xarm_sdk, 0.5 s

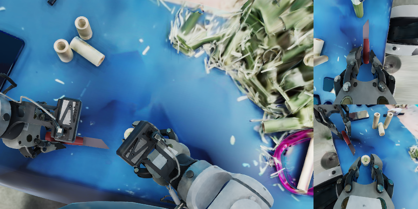R 315 80 64, 39 79 -47, 90 -44 1, 26. L 286 210 50, 4 -54 -84, -100 -7 0, 20. Camera 190 8 995, 20 4 -98, 21 -98 0
right.set_servo_cartesian([315.3, 80.5, 63.5, 179.4, -61.9, 64.6])
right.set_gripper_position(185)
left.set_servo_cartesian([286.2, 210.1, 50.1, -179.7, -32.6, -86.1])
left.set_gripper_position(139)

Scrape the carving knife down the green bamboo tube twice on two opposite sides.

right.set_servo_cartesian([313.3, 77.7, 57.5, 179.7, -60.7, 64.2])
right.set_gripper_position(0)
left.set_servo_cartesian([277.1, 167.3, 50.0, -180.2, -33.1, -86.4])
left.set_gripper_position(0)
